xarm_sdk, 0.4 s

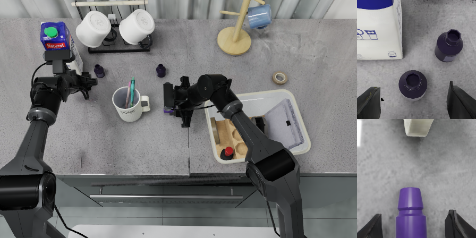R 436 25 36, 15 48 -86, 98 6 21, 47. L 494 328 97, 64 6 -77, 9 -100 0, 51. Camera -3 8 849, 44 0 -90, 1 -100 1
right.set_servo_cartesian([435.9, 25.3, 35.8, 166.6, -27.7, 99.7])
right.set_gripper_position(404)
left.set_servo_cartesian([493.8, 328.0, 96.9, 179.7, -40.0, 5.5])
left.set_gripper_position(434)

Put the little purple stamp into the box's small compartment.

right.set_servo_cartesian([436.7, 25.4, 19.8, 167.7, -27.2, 99.3])
right.set_gripper_position(409)
left.set_servo_cartesian([493.8, 328.0, 96.8, 179.8, -39.9, 5.4])
left.set_gripper_position(428)
